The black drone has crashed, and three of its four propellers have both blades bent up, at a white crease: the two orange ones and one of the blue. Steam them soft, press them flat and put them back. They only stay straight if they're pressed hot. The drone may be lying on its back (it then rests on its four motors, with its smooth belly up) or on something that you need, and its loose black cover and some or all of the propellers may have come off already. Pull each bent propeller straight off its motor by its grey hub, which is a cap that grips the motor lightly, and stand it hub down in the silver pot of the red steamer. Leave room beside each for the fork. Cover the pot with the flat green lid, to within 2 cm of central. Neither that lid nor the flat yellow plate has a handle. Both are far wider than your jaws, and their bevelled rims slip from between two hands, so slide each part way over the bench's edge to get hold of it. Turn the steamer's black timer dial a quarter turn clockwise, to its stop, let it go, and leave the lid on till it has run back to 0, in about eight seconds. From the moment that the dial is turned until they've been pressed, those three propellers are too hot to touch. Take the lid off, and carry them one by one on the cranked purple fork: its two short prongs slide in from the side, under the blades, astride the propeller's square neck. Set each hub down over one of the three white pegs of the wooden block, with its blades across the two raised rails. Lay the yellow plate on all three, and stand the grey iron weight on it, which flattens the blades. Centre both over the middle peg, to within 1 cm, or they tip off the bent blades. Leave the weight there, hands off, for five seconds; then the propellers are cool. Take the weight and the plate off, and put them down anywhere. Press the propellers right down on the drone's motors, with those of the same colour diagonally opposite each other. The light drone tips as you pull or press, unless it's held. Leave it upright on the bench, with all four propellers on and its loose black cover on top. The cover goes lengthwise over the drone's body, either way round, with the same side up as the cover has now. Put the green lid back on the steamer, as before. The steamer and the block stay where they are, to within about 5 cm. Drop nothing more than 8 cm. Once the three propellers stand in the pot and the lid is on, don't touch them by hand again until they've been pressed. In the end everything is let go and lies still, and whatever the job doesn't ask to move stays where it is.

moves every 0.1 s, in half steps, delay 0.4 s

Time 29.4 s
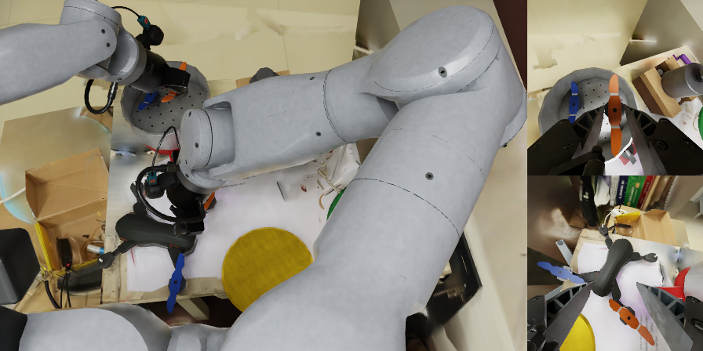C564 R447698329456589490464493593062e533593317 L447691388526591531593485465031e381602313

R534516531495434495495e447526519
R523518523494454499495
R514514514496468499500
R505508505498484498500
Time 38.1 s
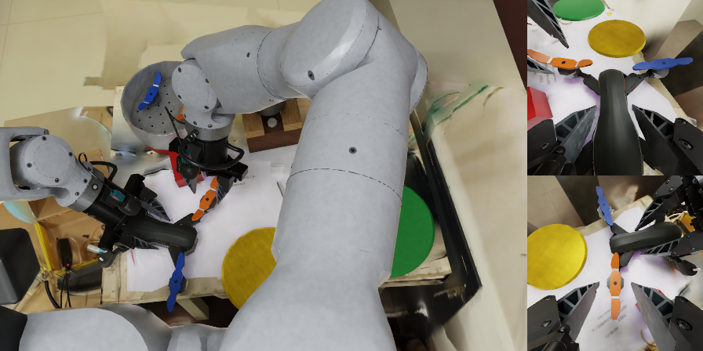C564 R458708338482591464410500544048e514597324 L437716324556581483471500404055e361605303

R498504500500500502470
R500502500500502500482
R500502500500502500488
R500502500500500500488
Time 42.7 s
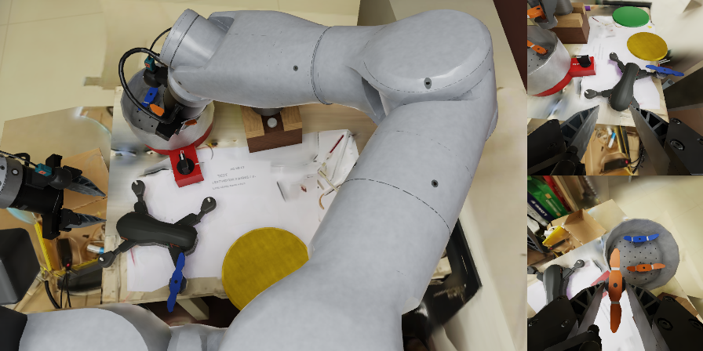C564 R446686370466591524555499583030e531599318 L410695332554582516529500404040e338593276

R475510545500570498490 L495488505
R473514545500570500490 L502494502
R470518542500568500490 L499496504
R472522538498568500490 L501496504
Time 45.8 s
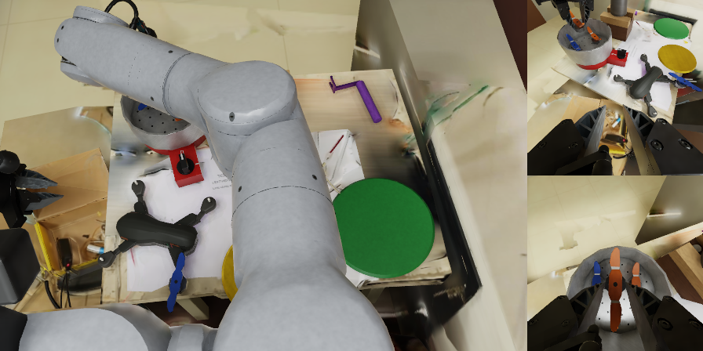C564 R438697393514591539594500466030e488617320 L398689335549582531554500416026e332593260

R500522498
R500514498
R498506500500500498514
R498502500500500498507
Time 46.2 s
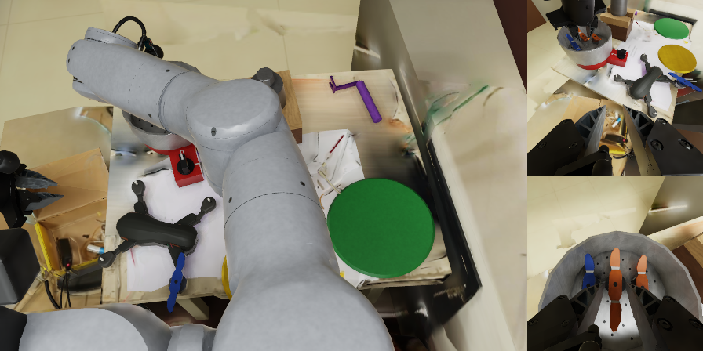C564 R438706393514591539594500466030e484621318 L398689335549582531554500416026e332593260

hold
hold
hold
hold
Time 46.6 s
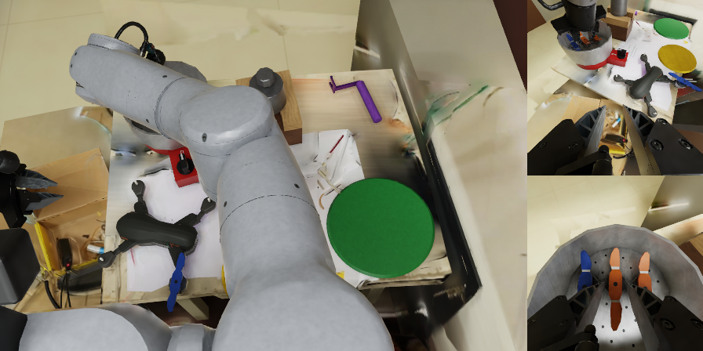C564 R437707393515591539594500465039e483622317 L398689335549582531554500416026e332593260

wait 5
R500492500
R500482500
R502460502
R503444505
R512424504500500502500
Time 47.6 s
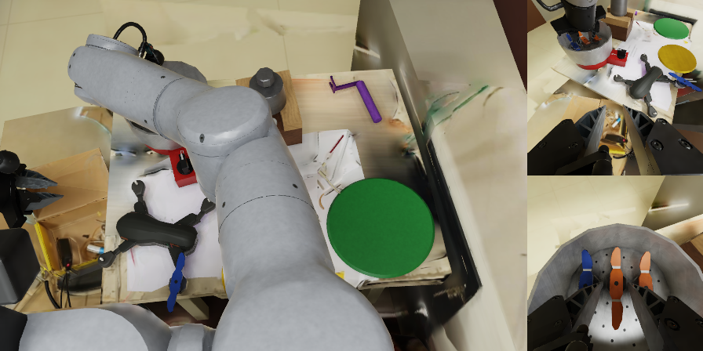C564 R437707392515591539594499466037e483621318 L398689335549582531554500416026e332593260

R520412501
R558418492502496502500
R590430479502492502500
R617442470500494502500
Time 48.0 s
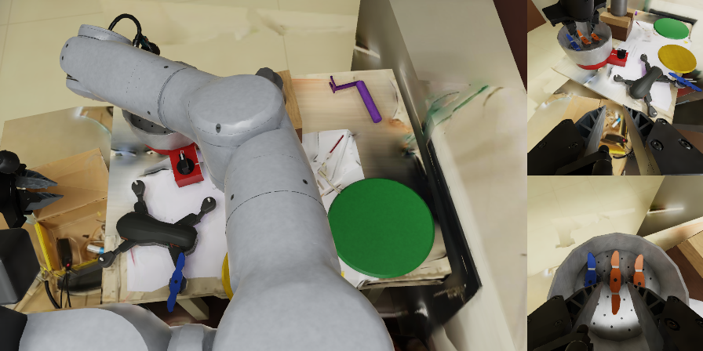C564 R438698391515591538594498466037e490618320 L398689335549582531554500416026e332593260

R620444469500494502500
R622454467500494502500e633448475
R622464467498494502500e624444463
R626476469500494500500
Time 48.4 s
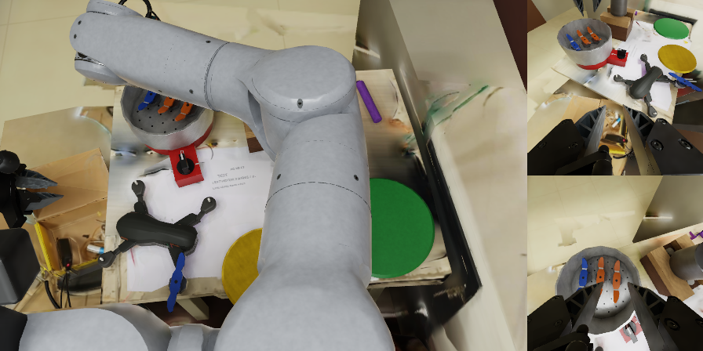C564 R451684386512592538596499471037e510611322 L398689335549582531554500416026e332593260

R622486465500492500500
R625502459498494500500
R625508461498494502500
R623518459498494502500
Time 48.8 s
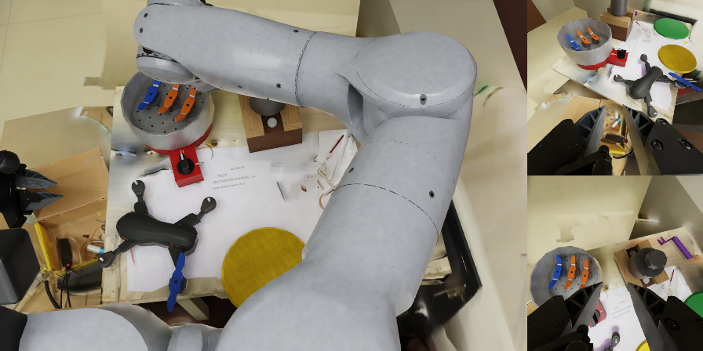C564 R473678378509592537597500478037e534604315 L398689335549582531554500416026e332593260

R623526457498494500500
R619540456496496499500
R615548456496496501500
R609560457496496501500
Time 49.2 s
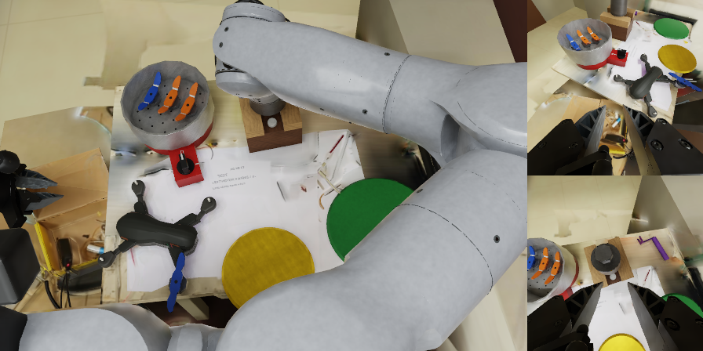C564 R496679371506593537599500485037e553601301 L398689335549582531554500416026e332593260

R607568457496496499500
R605574456496496499500
R605576456496496499500
R579578467
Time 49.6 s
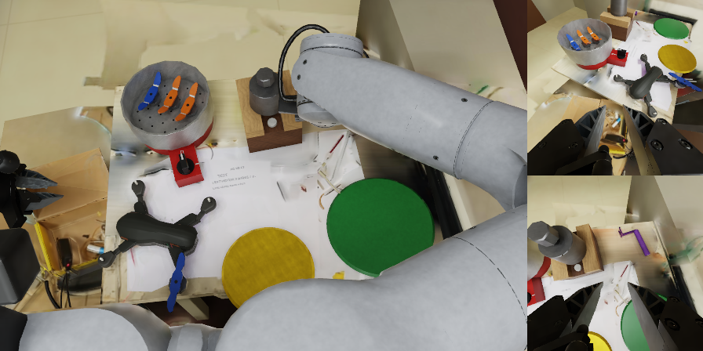C564 R517688363503593536600500491037e563600286 L398689335549582531554500416026e332593260

R554580475
R522562487
R505546493
R496522499
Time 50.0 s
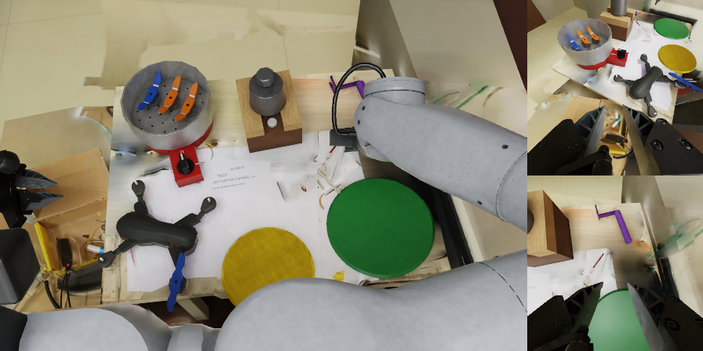C564 R535703357502594535600500495037e567600278 L398689335549582531554500416026e332593260

R498508500
hold
hold
hold
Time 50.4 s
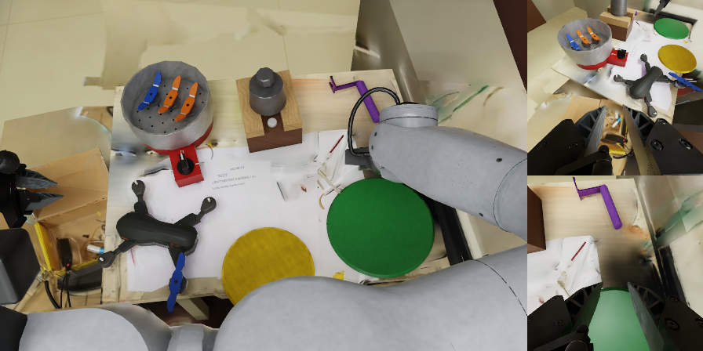C564 R538712355502594534600499495037e566602279 L398689335549582531554500416026e332593260

hold
R498506500
R498512500
R501524496
R501532494
R500528488
R498520484
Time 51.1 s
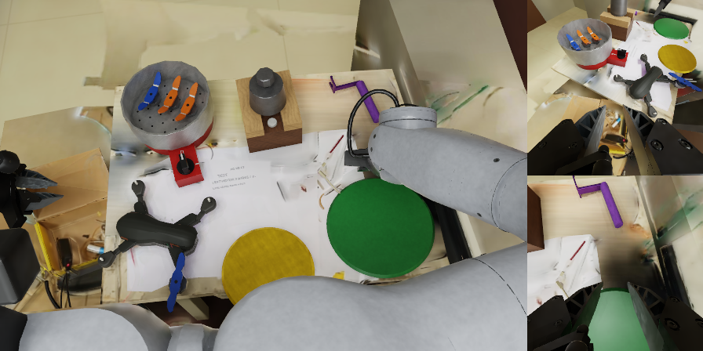C564 R538713355502594535600500495037e566603280 L398689335549582531554500416026e332593260

R498508473
R495504461
R501502448
R503504440
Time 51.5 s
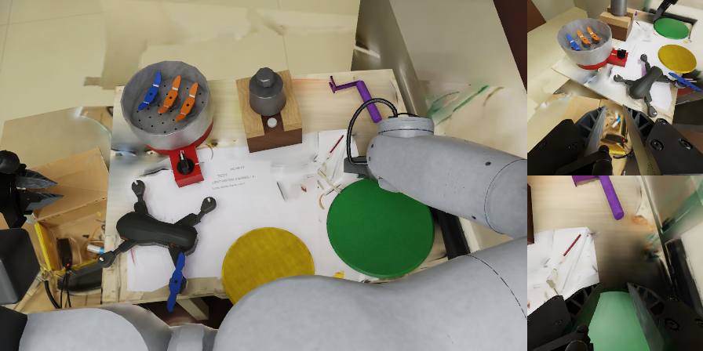C564 R538718354502594535600500495037e566604280 L398689335549582531554500416026e332593260

R503506440
R503504448
R503502464
R504504474
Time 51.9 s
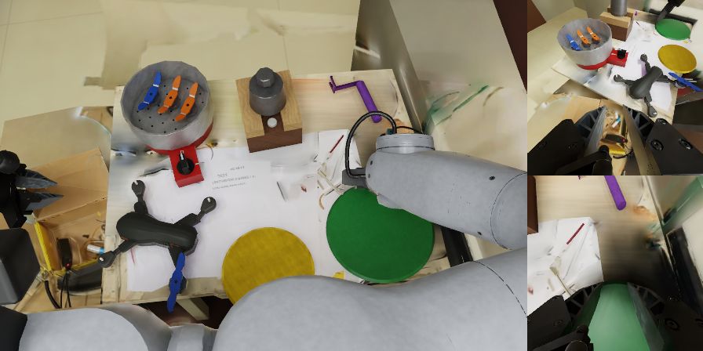C564 R537718346502593536600500495037e567603277 L398689335549582531554500416026e332593260

R502504484
R504506486
R504504488
R503504490
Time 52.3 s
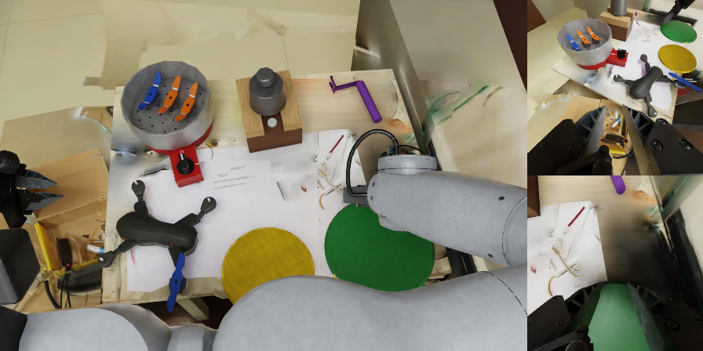C564 R537718340502593536600500495037e568602273 L398689335549582531554500416026e332593260

R503504490
R503504492
R503504492
R503502494
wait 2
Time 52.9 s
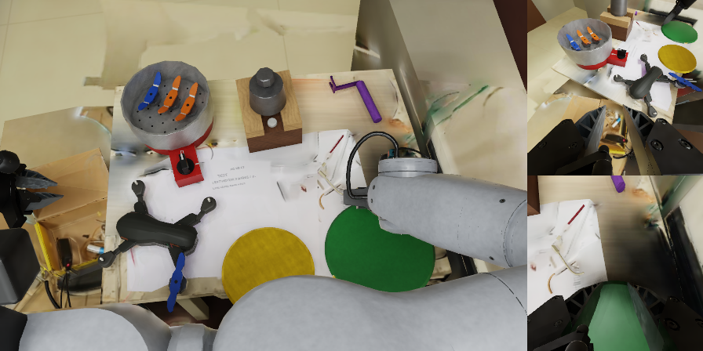C564 R537718339502594535600500495037e569601273 L398689335549582531554500416026e332593260

hold
hold
R499498504
R499494506
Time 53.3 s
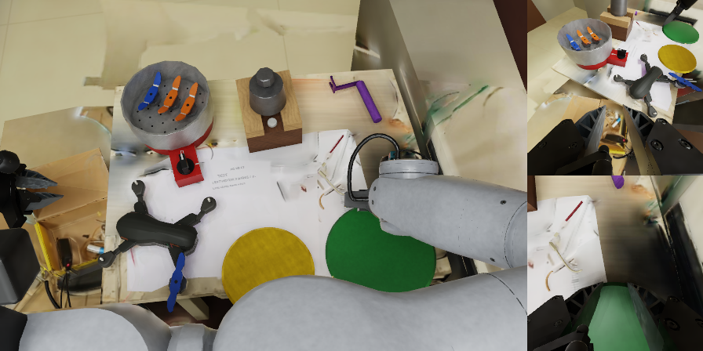C564 R537719339502594534600500495037e569601272 L398689335549582531554500416026e332593260

R501478510
R500460516
R514446486514514504500
R528440447525528506500
R546446406527538508500
R550450392529542510500
R552452390531542512500
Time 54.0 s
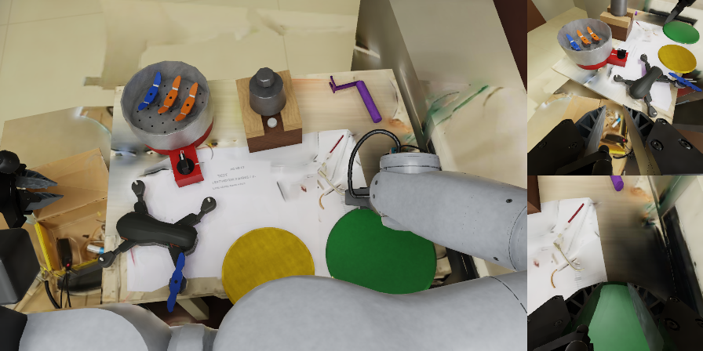C564 R537713338502593537600501492037e570598266 L398689335549582531554500416026e332593260

R550454390531542512500
R552452388530540514500
R551452386532538517500
R538466404536538519500
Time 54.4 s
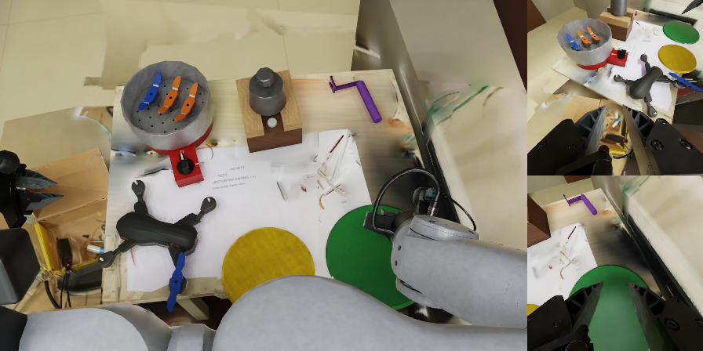C564 R546702319508583555593514467037e570587247 L398689335549582531554500416026e332593260

R520482420535538521500
R484510455543536526494
R460530482548536529494e470622413
R441538506554530534495e429646373
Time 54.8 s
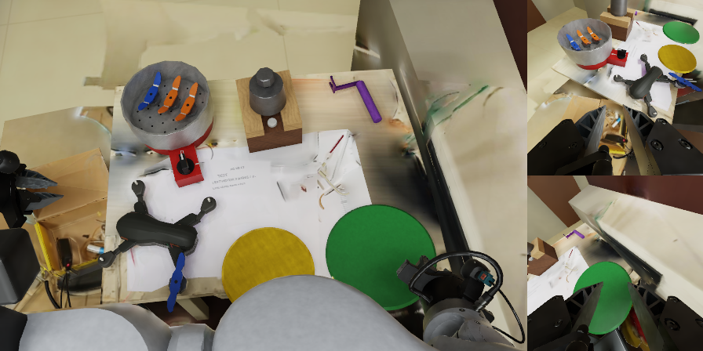C564 R554694298515569571578536448037e566581230 L398689335549582531554500416026e332593260

R442536510559532539500
R445540504561534543500
R451540501557532540500e358642421
R452542497555524540500e363630458
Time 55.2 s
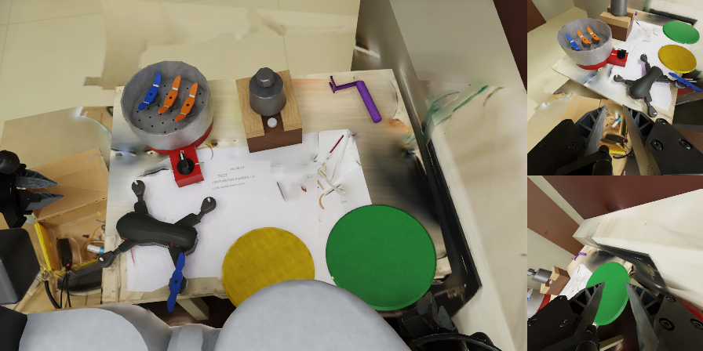C564 R548698290520551584556565448031e558595217 L398689335549582531554500416026e332593260

R448546495555520540500
R454550495549516537500
R458554500544512533500
R479546505524506516500
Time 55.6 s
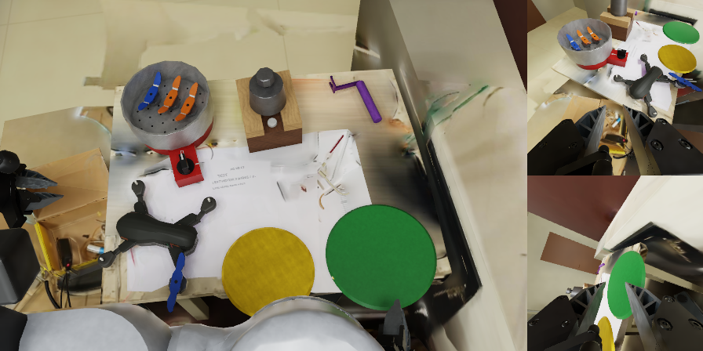C564 R536705288524521595523594473030e536621201 L398689335549582531554500416026e332593260

R493540509506502503500
R503518507e480518511
R501504506e483508504
R505498505
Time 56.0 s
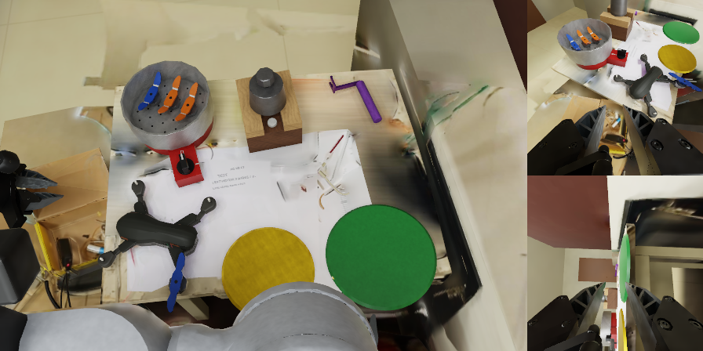C564 R528715286529501596500600499030e519639203 L398689335549582531554500416026e332593260

R503498505
R503498505
R503498505
R501498504
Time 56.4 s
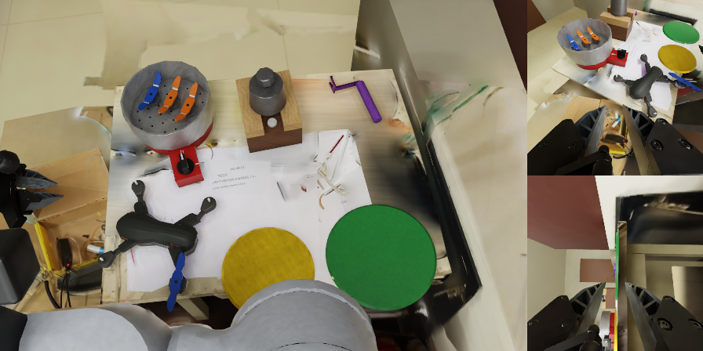C564 R528718287529501596500600499030e516643205 L398689335549582531554500416026e332593260

hold
hold
hold
R505502509
R508506517
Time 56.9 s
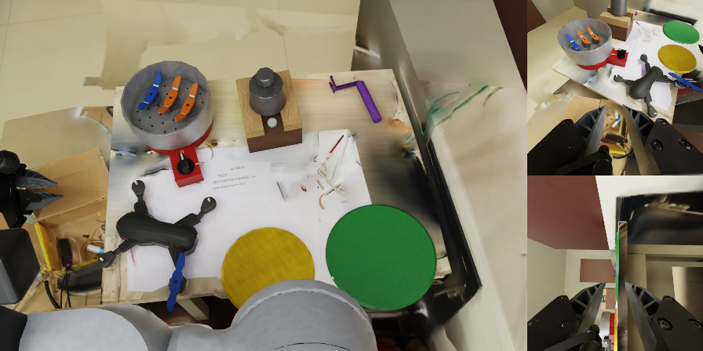C564 R528717287529500596501600500030e516644206 L398689335549582531554500416026e332593260

R510504528
R512502532
R510500528e493508507
R509498521e491506505
R505498511502502502470
R499498504502502502470
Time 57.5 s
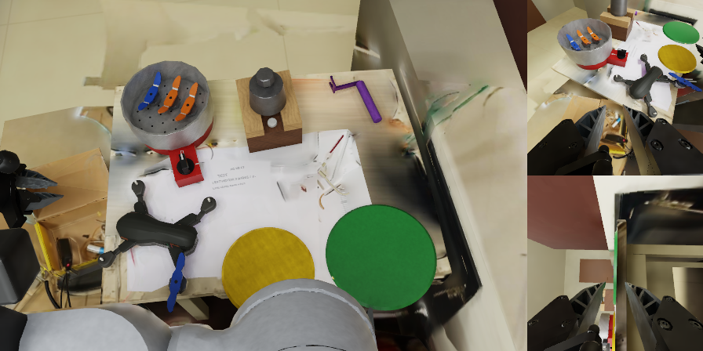C564 R530718292529500596501600499030e516645207 L398689335549582531554500416026e332593260

R500500500500500500483
hold
hold
hold
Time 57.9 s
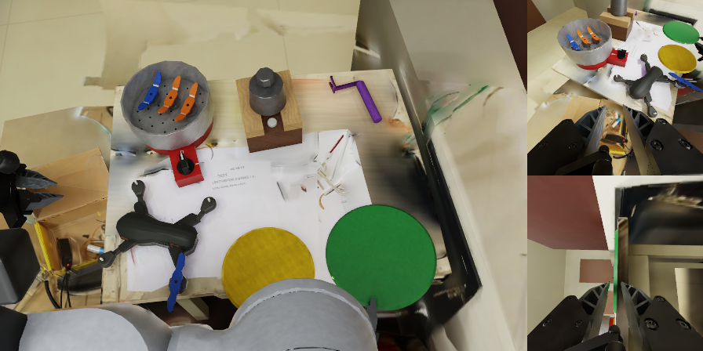C564 R530718294530500595500600500005e515646208 L398689335549582531554500416026e332593260

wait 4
R500490500
R500478500
R493452503
R487434506502496500496
R461420517502478502496
R441416528500464500496
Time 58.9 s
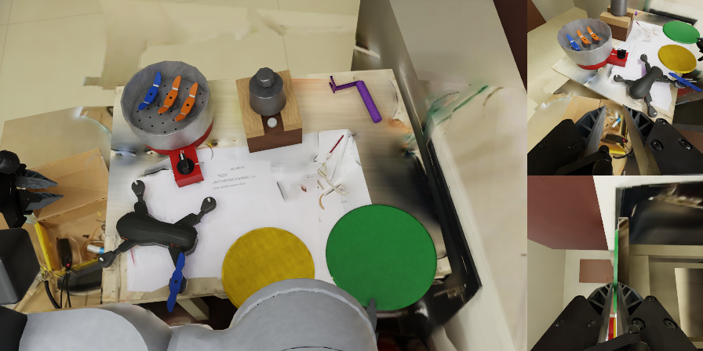C564 R530717294530500596501600499005e516643206 L398689335549582531554500416026e332593260

R426416538502458500496e553446481
R421422541502458500496e549456493
R421436547502462500496
R418448551502464500496
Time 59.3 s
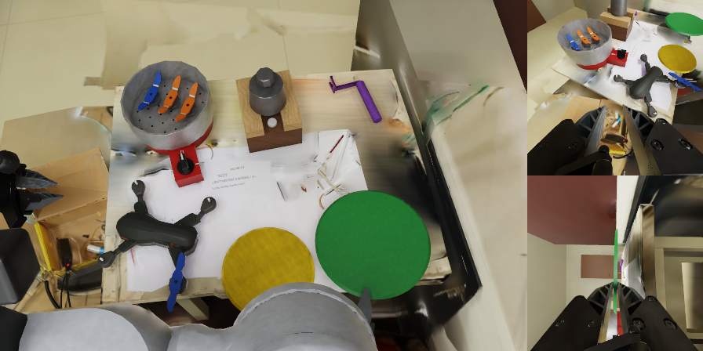C564 R523703298517501599501600499005e522635201 L398689335549582531554500416026e332593260

R409462558502464502496
R406468563502464502496
R403472569504464503496
R405474571504464503496
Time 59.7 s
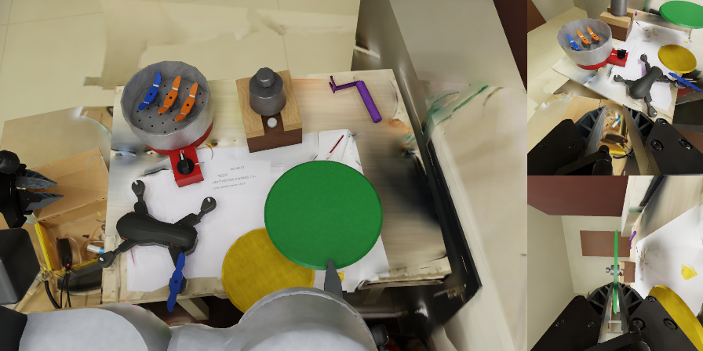C564 R507691307489501599501600499005e532630201 L398689335549582531554500416026e332593260

R409476574504464501496
R414476577504464501496e507552562
R419482583504474501496e487560561
R426484591506484501496
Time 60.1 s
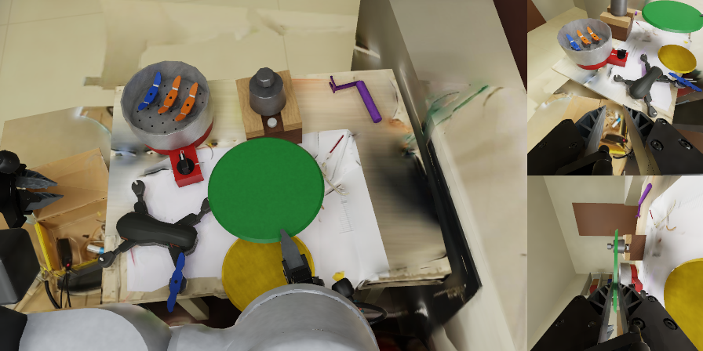C564 R488688319465502594500600498005e538634209 L398689335549582531554500416026e332593260

R428488595506488503496
R433490600504490503496
R437492602504490503496
R439492602503490505496
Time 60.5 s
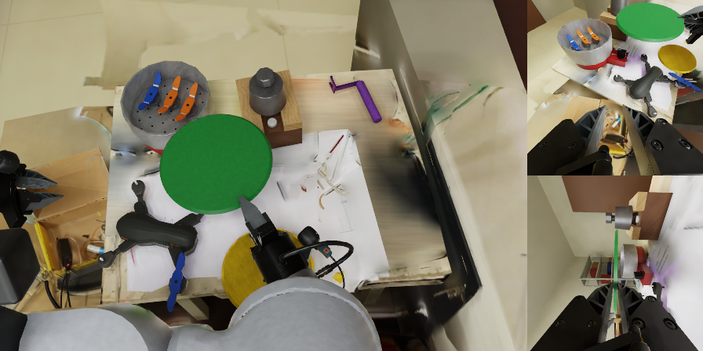C564 R472686334447502585502600498005e538644222 L398689335549582531554500416026e332593260

R444496597504492503496
R447500591504494503496e444538579
R458508571e449530563
R468512556
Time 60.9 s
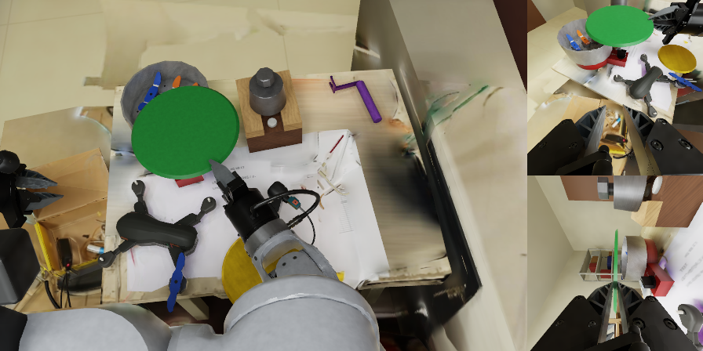C564 R460688353441502581501600499005e531655236 L398689335549582531554500416026e332593260

R479512535
R482506526
R488498514
R491492507
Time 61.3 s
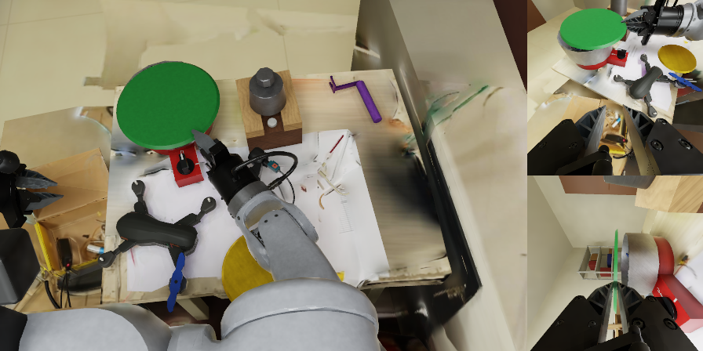C564 R453691366439501580501600499005e523661249 L398689335549582531554500416026e332593260

R494492501
R496494501
R496494501
R496494501
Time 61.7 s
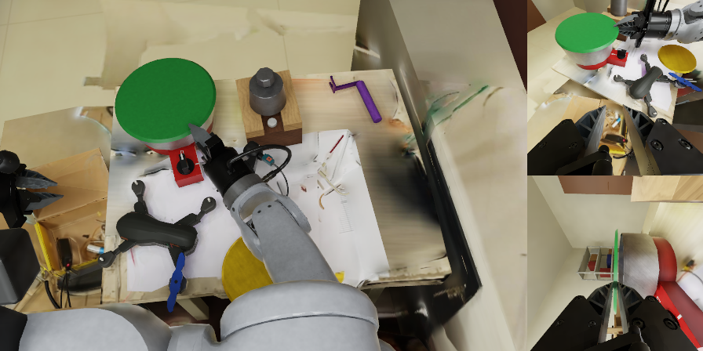C564 R451693370439501580501600500005e520662253 L398689335549582531554500416026e332593260

R498496500
hold
hold
hold
R500504500
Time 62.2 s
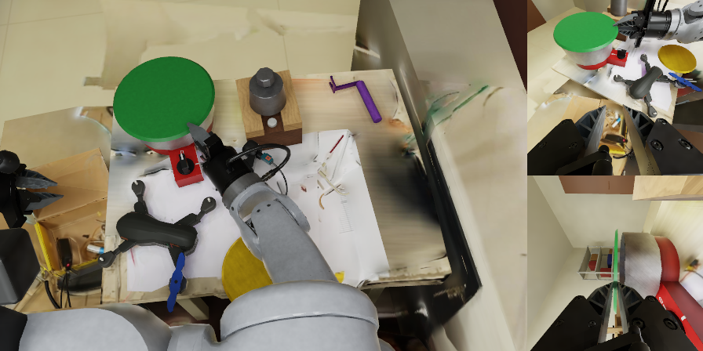C564 R450692370439500579500600500005e520662253 L398689335549582531554500416026e332593260

R500508500
R500514500
R500518500
R500516500
R498512500
R498506500500500500522
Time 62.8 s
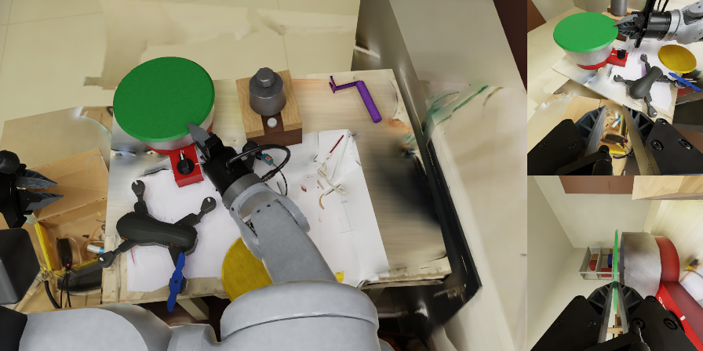C564 R450693370439500579500600500005e519662253 L398689335549582531554500416026e332593260

R500504500500500500522
R500504500500500500516
R500506500
R500506500
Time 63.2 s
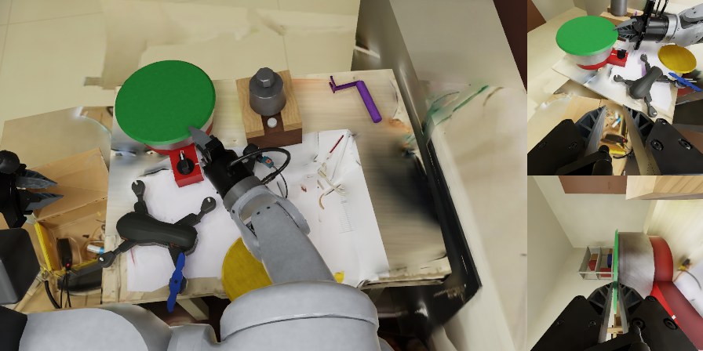C564 R450695370439499579500600500009e519663254 L398689335549582531554500416026e332593260

R500506498
R500506498
R500504498
hold
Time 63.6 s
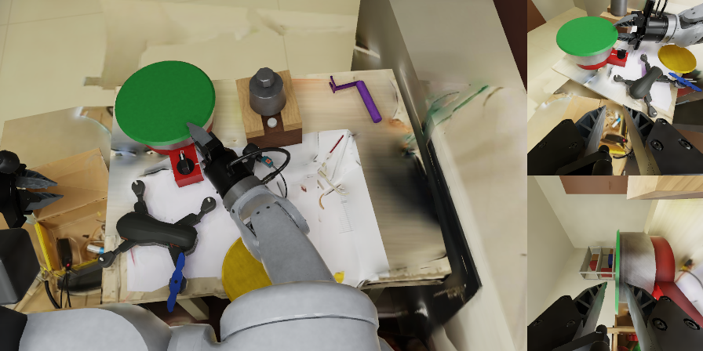C564 R450695370439499579499600501025e519663254 L398689335549582531554500416026e332593260

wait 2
R508502489 L515504506500488502500
R515500480 L533508513498476502500
R534490460 L574518519494456499500
R548476446 L595524528494444499500
R536486461 L578520507494466499500
R549480465498500486500 L580520507492464497500
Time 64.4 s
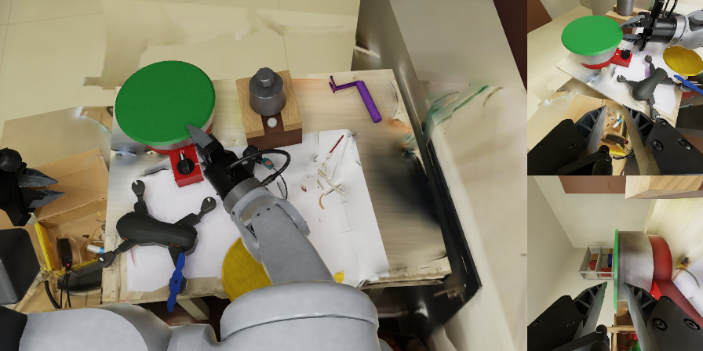C564 R451695368439500579500600500025e520662252 L400689337544582535562500422026e334593264

R572460460500500474500 L585524526492440497500
R607456455502500456500 L614526524492436497500
R621466457502498442500 L616528525492434497500
R623470461501494437500e597404455 L619528529493434493500e628592593
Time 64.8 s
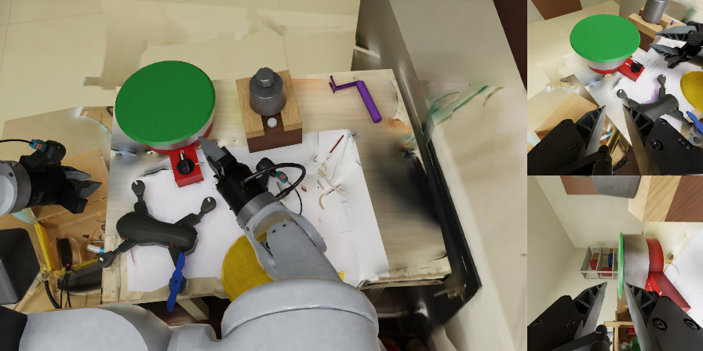C564 R461690359439503579505600500025e532655242 L416694344526584548590497456026e343599282

R617470462499490437500e588398466 L623528532495436491500e641594575
R615472462499488437500 L596524522495450493500
R613472462499486437500 L573516514497466495500
R615474460497484439505 L533508509498484498500
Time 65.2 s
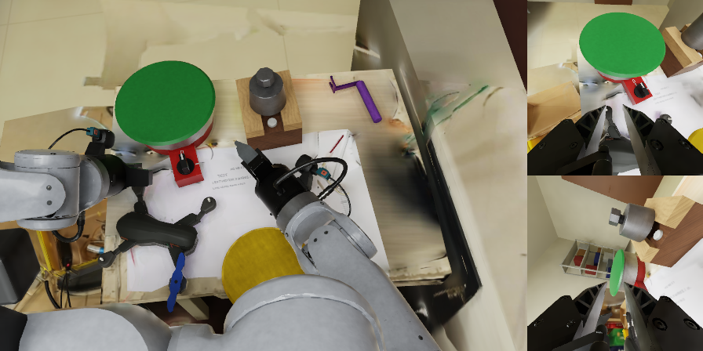C564 R481684352443523579538593501025e547643234 L433698350505585552600494499026e358610298

R619474458495480439505 L514502500
R611484473492480440505 L500502500
R601492488492480442500 Le505484509
R572514533494484459500 Le507480511
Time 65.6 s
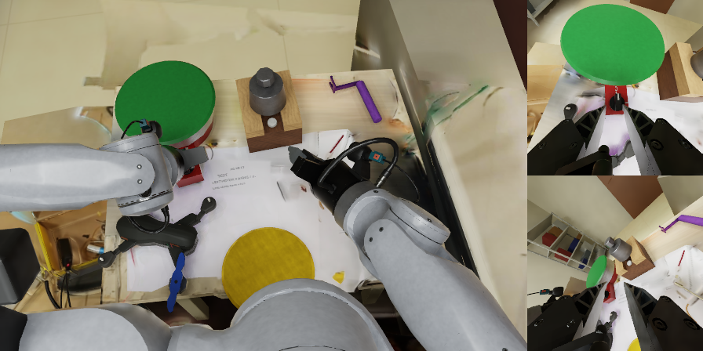C564 R505678345452547574573568505027e560623229 L447701353494586550596491526026e376620307

R549534570497490475500 L499496504
R528550601499490482500
R520556614497488481500
R520556618497486477500
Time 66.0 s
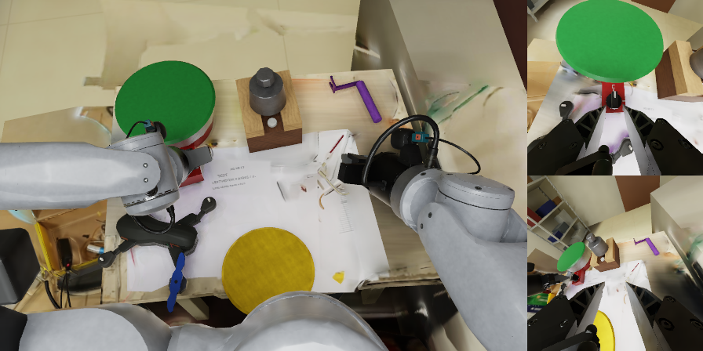C564 R525677344464567565592537513032e565609233 L447701353495587550596491526026e377619308

R522554616498484473500
R520562618496482471505 Le507482509
R512576617492482471505 Le507482509
R503580609491482477500
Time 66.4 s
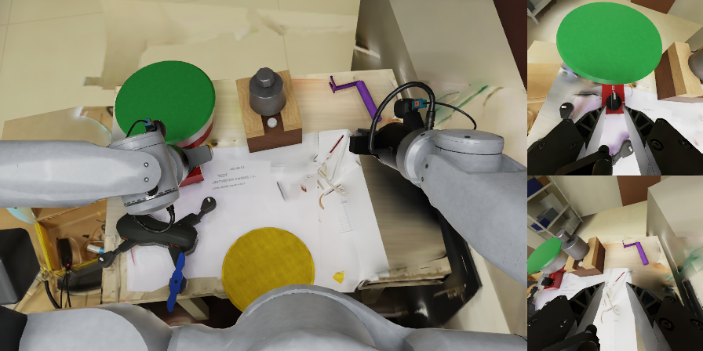C564 R530688363467571563594529516032e568599263 L447701353495587550596491526026e378618308

R508578602493484481500e412570605
R505558579496490485500e432568567
R501542553497494490500
R499524524499496496500
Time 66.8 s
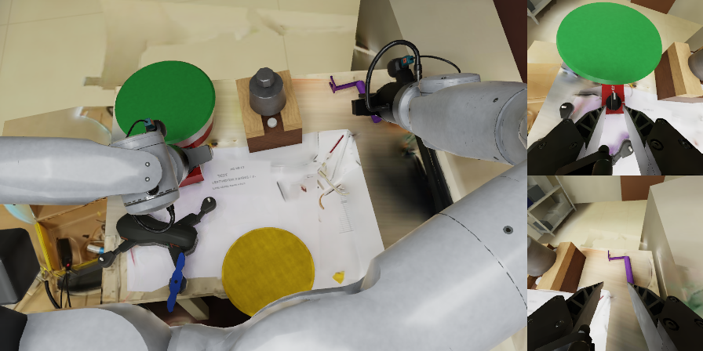C564 R535700386474578558596514524036e556590297 L447701354495587550596491526026e378616309

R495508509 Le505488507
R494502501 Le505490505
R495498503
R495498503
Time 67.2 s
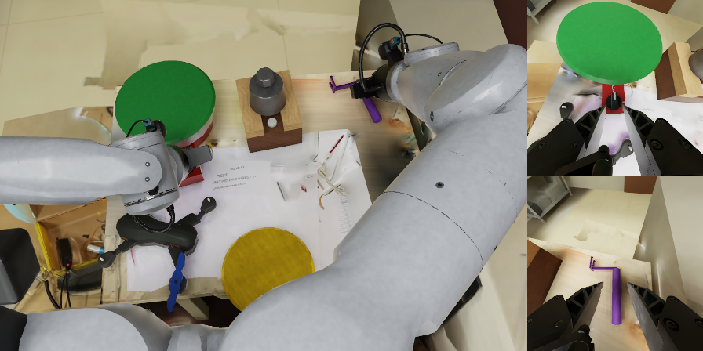C564 R537708398478580555596507529036e546599309 L447701353495587550596491526026e378616309

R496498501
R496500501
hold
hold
